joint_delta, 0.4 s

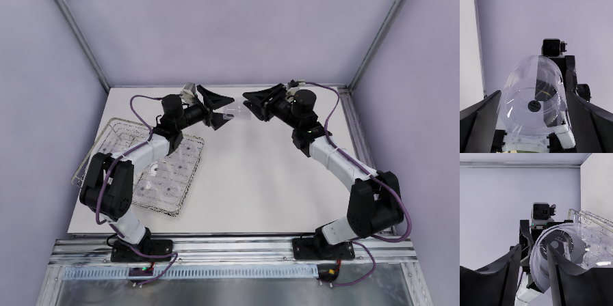R joints 20 84 61 19 -24 87, 395 -53 328, 72 69 -6, -3 -6 -100, 31. L joints -22 96 61 33 36 -89, 390 6 288, 53 -85 -3, 3 -2 100, 73. Camera -177 5 960, 51 0 -86, -1 -100 -1

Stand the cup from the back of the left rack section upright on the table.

R500501499498501498469 L500500500501500499465
